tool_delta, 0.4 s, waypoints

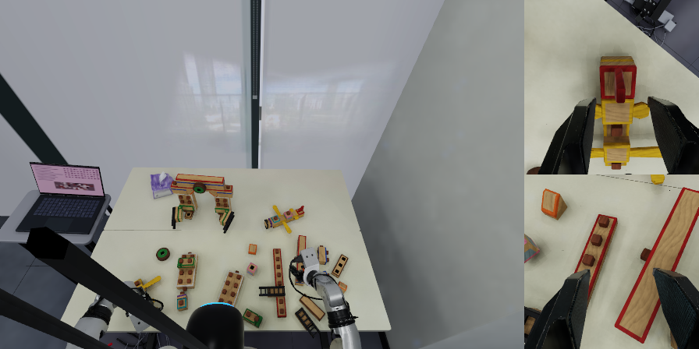R 151 896 388, -35 64 68, 92 12 36, 47. L -370 937 245, 0 100 0, -81 0 -59, 40. Camera 1000, 2 73 68, 100 -2 0

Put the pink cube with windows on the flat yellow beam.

R504453532520488483501 L501500473501501500501
